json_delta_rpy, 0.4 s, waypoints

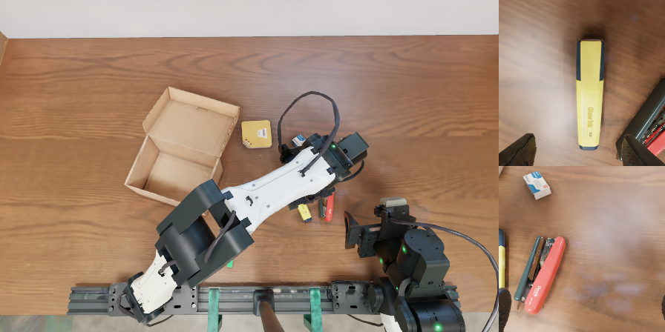R 178 -229 110, 79 12 -60, 12 -99 -3, 91. L 232 -88 72, -1 2 -100, 35 -94 -2, 55. Camera 65 33 785, 32 0 -95, 0 -100 0

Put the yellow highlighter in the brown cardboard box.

{"left": {"position": {"x": 0.3, "y": -3.1, "z": -5.4}, "rotation": {"roll": -0.1, "pitch": 0.5, "yaw": 0.5}, "grip": 0.59}}
